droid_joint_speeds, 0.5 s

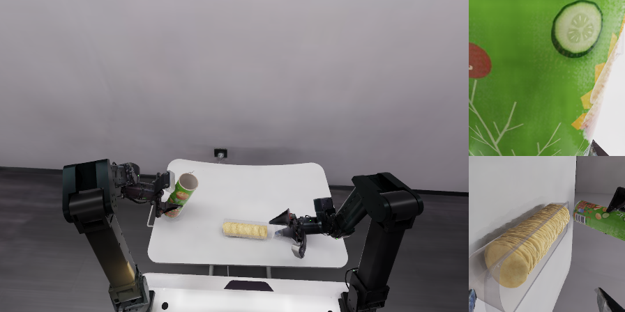R joints 11 113 25 31 -63 -146, 242 -106 70, 8 92 -38, 4 38 93, 86. L joints 16 109 60 -42 56 97, 330 245 119, 17 -81 -56, -98 -19 -3, 69. Camera -113 57 886, 64 -1 -77, 1 -100 2

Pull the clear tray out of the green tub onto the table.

[0.00, 0.00, 0.00, 0.00, 0.00, 0.00, 0.00, 0.12, 0.34, -0.11, 0.41, 0.65, -0.04, 0.69]
